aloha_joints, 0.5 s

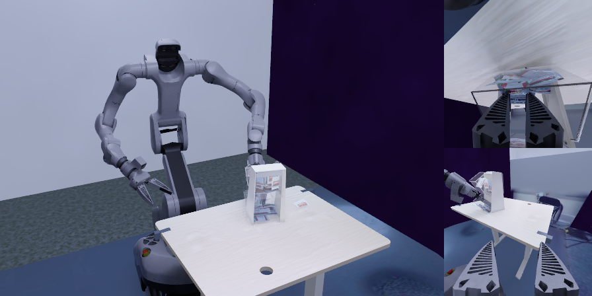R joints -93 -26 7 -112 10 -23 38, 369 -183 67, 70 54 -47, 61 -79 0, 119. L joints 34 54 56 -89 111 -29 -10, 547 219 49, 70 -26 -67, 34 94 -1, 42. Base. Camera 1962 -481 893, -88 33 -34, 35 94 0
[0.596, 0.949, 0.975, -1.557, 1.943, -0.498, -0.175, 0.35, -1.624, -0.452, 0.129, -1.957, 0.172, -0.401, 0.660, 0.99, 0.000, 0.000, 0.000]

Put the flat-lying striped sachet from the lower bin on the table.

[0.729, 1.144, 0.906, -1.829, 1.872, -0.400, -0.264, 0.32, -1.624, -0.452, 0.129, -1.957, 0.172, -0.401, 0.660, 1.00, 0.000, 0.000, 0.000]
